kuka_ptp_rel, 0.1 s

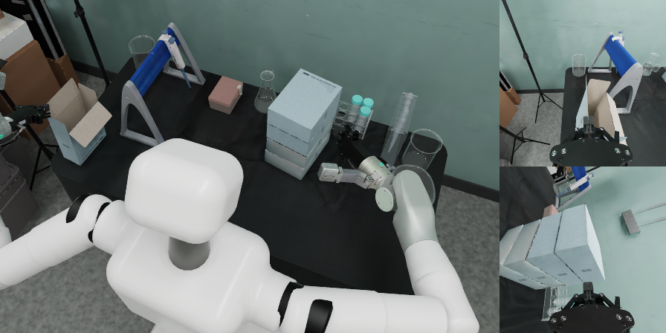R joints 59 61 -77 -89 -4 -23 1, 555 -131 249, 61 77 -17, 31 -4 95, 0. L joints 44 41 -75 -90 -35 36 -62, 283 640 267, 91 -6 -42, -3 -100 7, 1. Camera -250 -233 1255, 50 23 -83, 42 -91 0

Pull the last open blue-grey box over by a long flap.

L: PTP_REL {A1 1.73, A2 -0.99, A3 -0.13, A4 -2.13, A5 -2.34, A6 0.21, A7 0.53}
L: GRIP(0.0)
